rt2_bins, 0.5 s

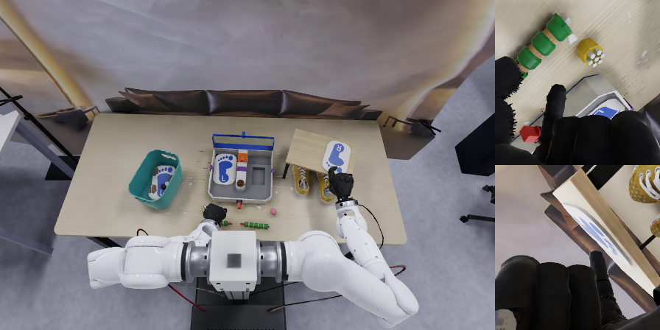R 413 -440 169, 66 -11 -74, -73 12 -67, 63, tips -63 -101 199, -41 -181 205, -42 -128 96, -29 -131 86, -8 -124 84. L 264 100 56, 0 0 -100, 100 -7 0, 36, tips -21 130 202, -13 170 188, -28 134 93, -16 135 89, 2 128 78. Camera -147 -24 1279, 49 -2 -87, -2 -100 1

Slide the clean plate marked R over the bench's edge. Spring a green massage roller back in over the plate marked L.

0 158 118 121 128 128 128 73 128 128 128 128 128 128 128 128 128 128 128 128 128 128 128 128 128 95 128 128 128 155 128 128 128 128 128 128 128 128 128 128 128 128 128 128 128
